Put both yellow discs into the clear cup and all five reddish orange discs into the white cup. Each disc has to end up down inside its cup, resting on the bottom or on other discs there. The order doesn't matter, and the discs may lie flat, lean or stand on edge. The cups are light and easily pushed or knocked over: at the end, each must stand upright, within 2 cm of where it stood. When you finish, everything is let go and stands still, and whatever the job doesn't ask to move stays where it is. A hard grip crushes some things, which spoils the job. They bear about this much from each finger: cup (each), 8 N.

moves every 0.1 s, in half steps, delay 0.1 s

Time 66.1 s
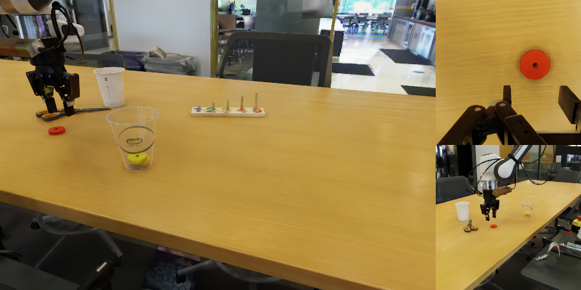C526 R404566424502600498407502536055e420431330

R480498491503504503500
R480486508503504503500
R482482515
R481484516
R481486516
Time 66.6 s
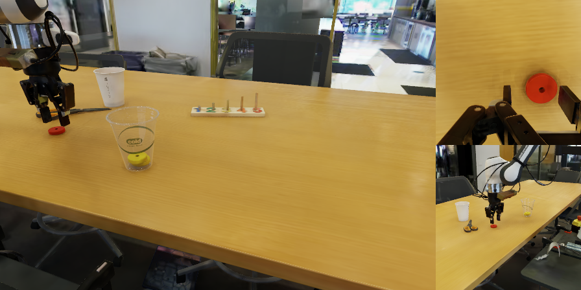C526 R404569419501600499407502537055e420430328

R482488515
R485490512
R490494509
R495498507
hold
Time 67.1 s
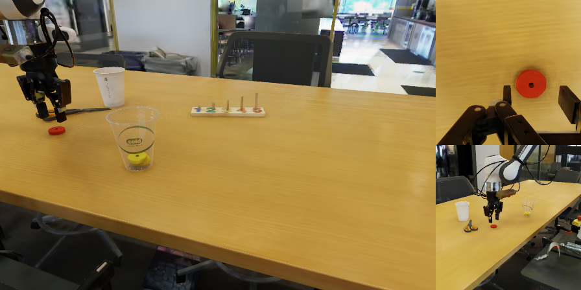C526 R401567420500600501408500538055e419430327

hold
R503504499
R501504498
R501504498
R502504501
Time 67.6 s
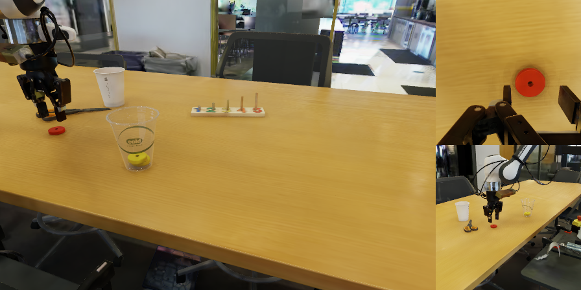C526 R401566421500600500408500538055e419430327

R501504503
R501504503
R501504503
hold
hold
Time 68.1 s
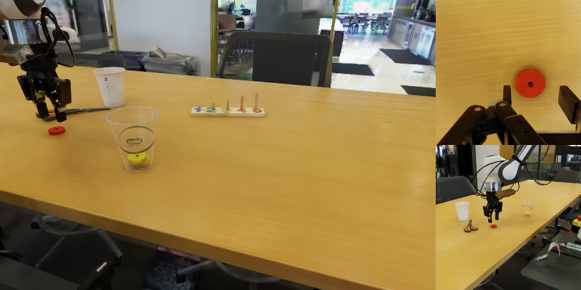C526 R401567421500600500408500538055e419430328

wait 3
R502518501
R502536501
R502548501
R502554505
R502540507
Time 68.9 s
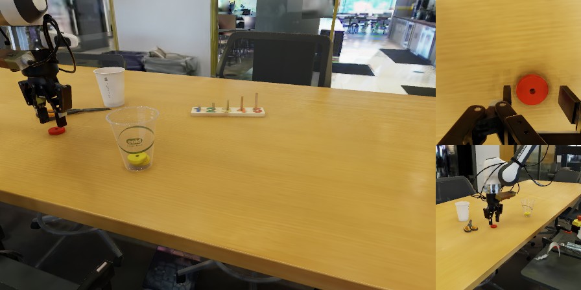C526 R401571420499600498408500539055e420431330

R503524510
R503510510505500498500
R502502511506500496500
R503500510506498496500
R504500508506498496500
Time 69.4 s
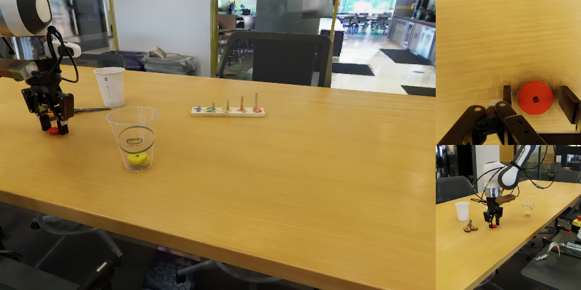C526 R401575420498600498408499539055e420433333

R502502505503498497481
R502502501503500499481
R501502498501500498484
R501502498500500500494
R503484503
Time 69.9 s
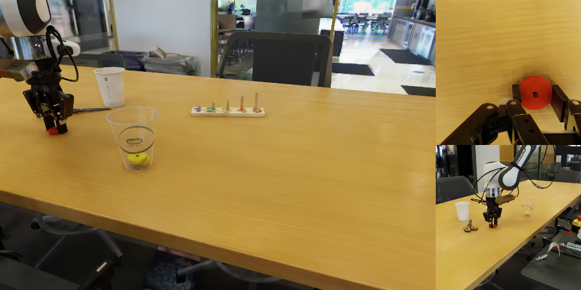C526 R401575421500600500408500538037e420433333

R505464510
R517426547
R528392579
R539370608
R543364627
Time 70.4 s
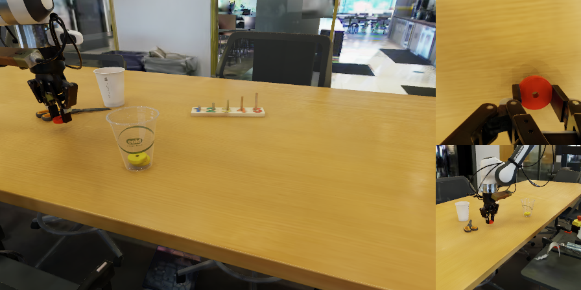C526 R404567429502600501408501539037e420433333

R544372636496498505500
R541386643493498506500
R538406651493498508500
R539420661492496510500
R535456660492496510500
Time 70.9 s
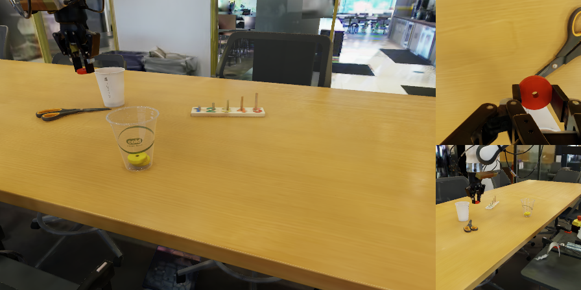C526 R414542453504600503408503540037e422438338

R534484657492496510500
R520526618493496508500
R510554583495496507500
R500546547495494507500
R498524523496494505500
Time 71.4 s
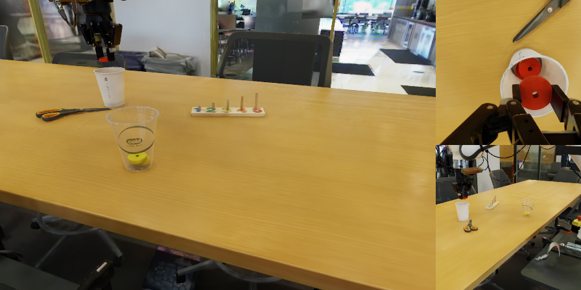C526 R420542475502600501409501541037e424455354

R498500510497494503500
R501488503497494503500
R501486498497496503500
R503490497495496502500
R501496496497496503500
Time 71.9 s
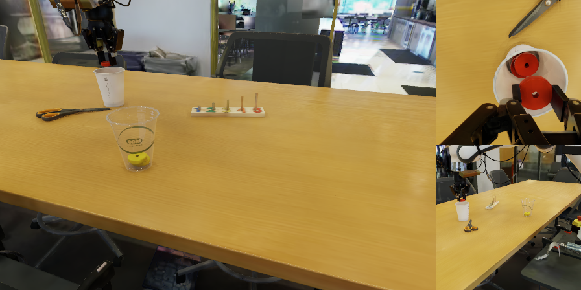C526 R419544477501600501408501540037e423459357

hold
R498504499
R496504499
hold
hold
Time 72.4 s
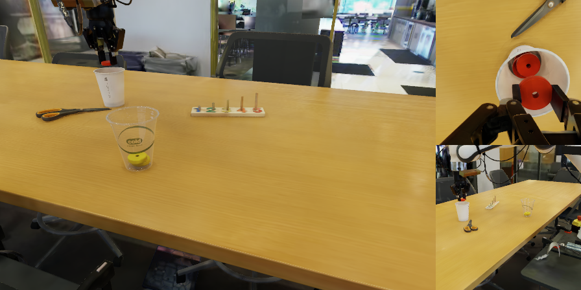C526 R420544477501600500407501538037e423460357

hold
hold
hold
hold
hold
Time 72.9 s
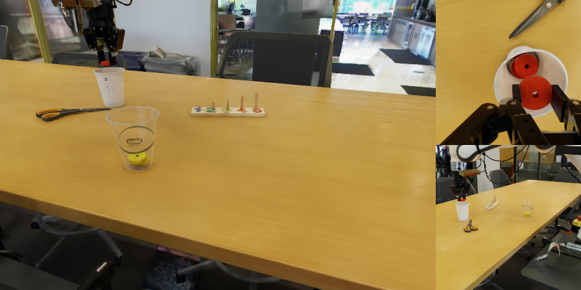C526 R419544477500600500408500538037e424460358

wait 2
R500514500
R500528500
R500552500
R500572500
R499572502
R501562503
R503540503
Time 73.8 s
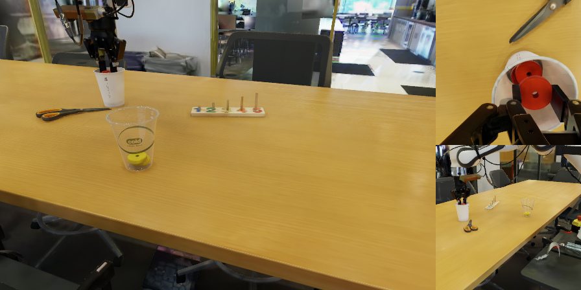C526 R419552476499600499408500538037e424462359

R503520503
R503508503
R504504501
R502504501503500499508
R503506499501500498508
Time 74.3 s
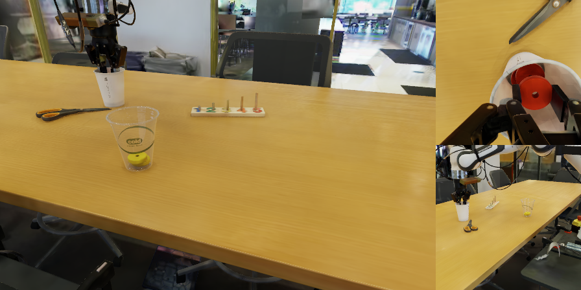C526 R419555477499600499408500538038e424463359

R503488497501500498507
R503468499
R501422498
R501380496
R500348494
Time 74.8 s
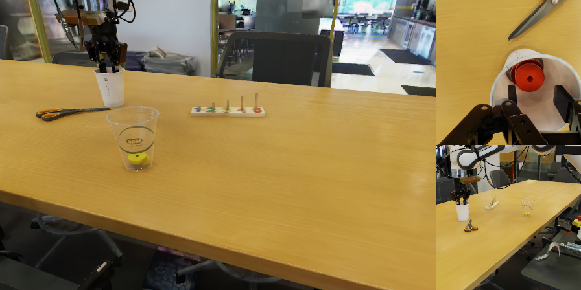C526 R420552478500600501408499538045e424462359

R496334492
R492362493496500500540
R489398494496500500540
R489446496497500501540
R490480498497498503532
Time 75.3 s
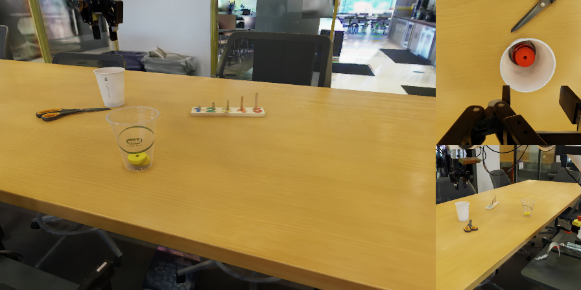C526 R420526477501600501408500539061e423457356

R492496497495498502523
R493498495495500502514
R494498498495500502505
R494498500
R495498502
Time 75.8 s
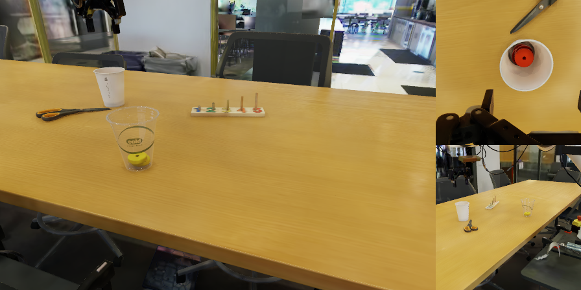C526 R420525476501600500408500538089e423457356

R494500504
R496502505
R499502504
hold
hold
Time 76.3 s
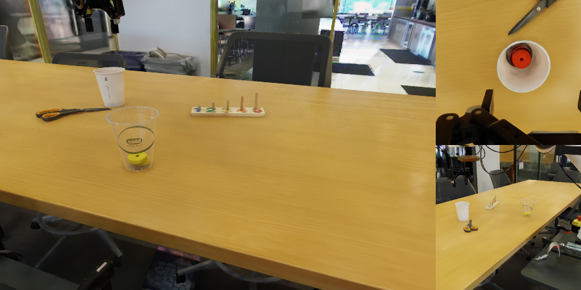C526 R419525477500600499408500538089e422459357

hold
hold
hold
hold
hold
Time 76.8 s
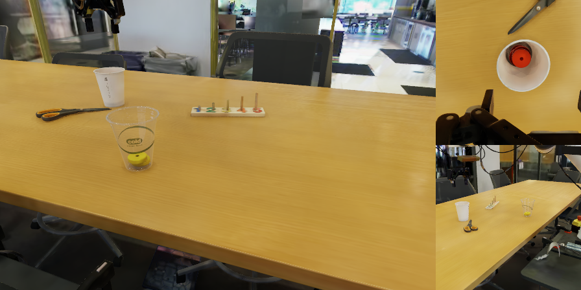C526 R419525477500600499408500538089e422460358

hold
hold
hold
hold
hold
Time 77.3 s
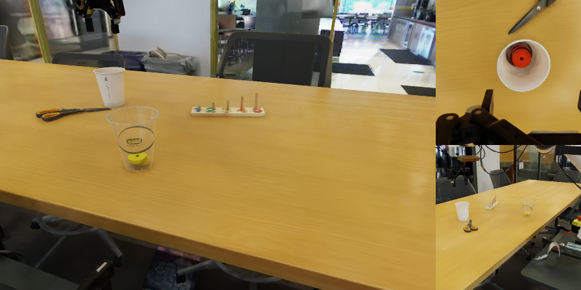C526 R419525477500600499408500538089e422460358

hold
hold
hold
hold
hold
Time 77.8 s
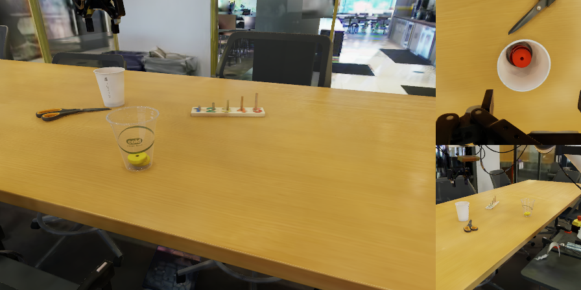C526 R419525477500600499408500538089e422460358

done
